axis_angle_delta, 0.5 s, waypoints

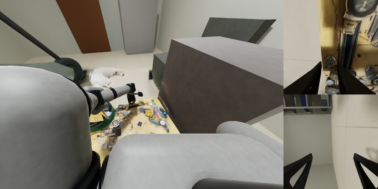R -250 -452 -122, -99 -1 -11, 11 -1 -99, 89. L 549 152 23, 0 0 -100, -96 -28 0, 32. Base. Camera 64 59 629, 70 -1 -71, 0 -100 1

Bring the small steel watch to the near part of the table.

right position: 0.0 0.0 0.1; rotation: 0.03 0.99 -0.16 0.3
left position: 0.0 -0.2 -0.8; rotation: 0.55 0.83 0.05 0.4; gripper: 3.2
base: 0.0 0.0 0.0
